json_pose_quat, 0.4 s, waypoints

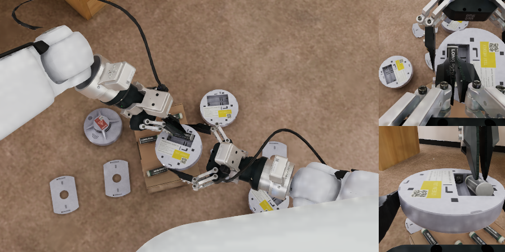R 364 24 214, 49 85 -17, 87 -50 1, 97. L 386 8 240, -34 -59 -73, -87 50 0, 7. Camera 102 37 1192, 30 -5 -95, -16 -99 0
{"right": {"position": [0.364, 0.024, 0.214], "rotation": [0.319, -0.662, -0.384, -0.559], "gripper": 0.097}, "left": {"position": [0.386, 0.008, 0.240], "rotation": [0.316, 0.466, -0.806, 0.183], "gripper": 0.007}}

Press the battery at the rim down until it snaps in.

{"right": {"position": [0.365, 0.024, 0.215], "gripper": 0.056}, "left": {"position": [0.382, 0.009, 0.230], "rotation": [0.317, 0.465, -0.806, 0.182], "gripper": 0.006}}
